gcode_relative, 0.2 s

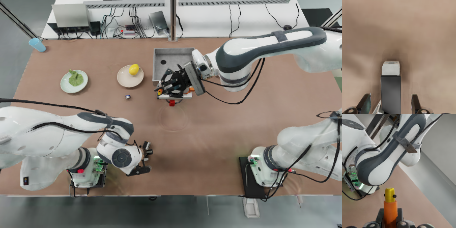R 243 74 415, -29 90 -34, 61 45 66, 15. L 32 192 47, 15 -5 -99, -17 98 -8, 52. Camera -54 20 937, 35 1 -94, -1 -100 -1

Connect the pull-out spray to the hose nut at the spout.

T1 G91 G1 X0.0 Y0.0 Z0.0 A0.0 B0.0 C0.0 S0.2
T2 G91 G1 X0.4 Y-0.3 Z-4.2 A0.0 B0.0 C0.0 S52.3
